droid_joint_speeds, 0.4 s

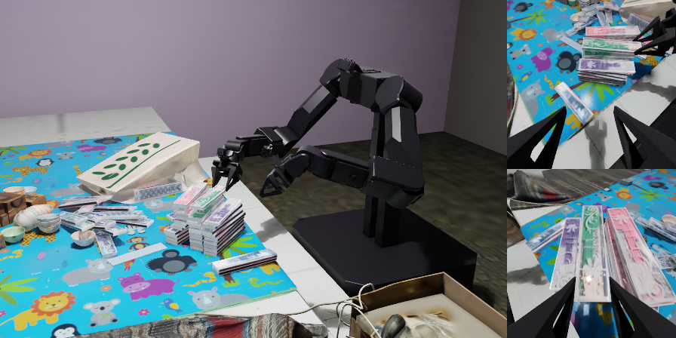R joints -43 8 37 -67 -33 18 47, 595 23 155, 53 60 -60, 75 -66 0, 48. L joints 34 -45 -23 92 59 -18 -63, 520 279 233, 57 -42 -71, -60 -80 -1, 72. Camera 1076 1686 853, -32 -88 -34, -94 34 0

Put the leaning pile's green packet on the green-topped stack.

[-0.01, -0.01, 0.02, 0.10, 0.01, 0.04, -0.05, 0.65, 0.00, 0.00, 0.00, 0.00, 0.00, 0.00, 0.00, 0.28]
